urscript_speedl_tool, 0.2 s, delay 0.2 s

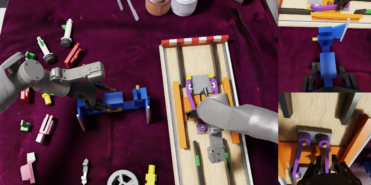R 172 1072 292, -7 97 25, -96 0 -28, 23. L -98 1020 325, 71 71 1, 13 -11 -99, 52. Camera 1113, 0 95 32, 100 0 0

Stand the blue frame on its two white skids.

speedl(in_tool([0.000, 0.000, 0.000, 0.00, 0.00, 0.00]), a=5) # right
rq_move(171) # right
speedl(in_tool([0.000, -0.003, 0.028, 0.00, 0.00, 0.00]), a=5) # left
rq_move(69) # left
